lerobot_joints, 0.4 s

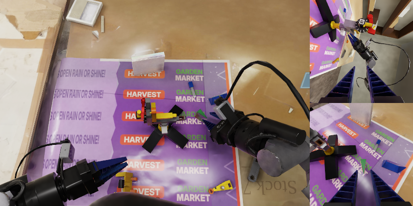R joints -30 -57 44 -101 -71 34 -114, 425 -123 70, 43 61 -67, 82 -57 1, 33. L joints 44 33 -5 -135 116 39 88, 214 92 209, 64 -75 -16, 27 2 96, 32. Camera 153 -4 862, 34 7 -94, 21 -98 0
{"right_j1.pos": -30.5, "right_j2.pos": -56.6, "right_j3.pos": 43.6, "right_j4.pos": -100.5, "right_j5.pos": -71.3, "right_j6.pos": 33.9, "right_j7.pos": -113.5, "right_grip.pos": 32, "left_j1.pos": 43.7, "left_j2.pos": 32.8, "left_j3.pos": -4.9, "left_j4.pos": -134.5, "left_j5.pos": 116.0, "left_j6.pos": 39.1, "left_j7.pos": 88.1, "left_grip.pos": 31}

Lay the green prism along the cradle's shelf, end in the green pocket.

{"right_j1.pos": -30.9, "right_j2.pos": -55.3, "right_j3.pos": 44.1, "right_j4.pos": -99.1, "right_j5.pos": -71.1, "right_j6.pos": 33.7, "right_j7.pos": -113.9, "right_grip.pos": 32, "left_j1.pos": 43.7, "left_j2.pos": 32.7, "left_j3.pos": -5.2, "left_j4.pos": -134.4, "left_j5.pos": 115.9, "left_j6.pos": 39.1, "left_j7.pos": 88.4, "left_grip.pos": 31}
